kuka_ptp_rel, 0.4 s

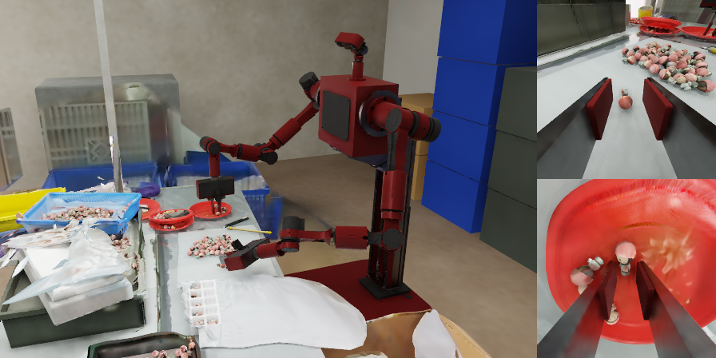R joints 144 -96 -97 -54 1 108 -84, 545 -211 19, 0 -1 -100, 100 5 0, 21. L joints -107 -66 124 -86 -75 34 52, 627 259 46, 52 -74 -42, -82 -57 1, 30. Camera 989 1676 868, -32 -88 -34, -94 34 0

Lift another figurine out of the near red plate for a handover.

R: PTP_REL {A1 -0.13, A2 0.08, A3 -0.02, A4 0.19, A5 0.01, A6 -0.24, A7 -0.04}
R: GRIP(19.6)
L: PTP_REL {A1 -0.22, A2 2.61, A3 0.45, A4 -4.82, A5 2.74, A6 0.70, A7 -6.04}
L: GRIP(29.5)
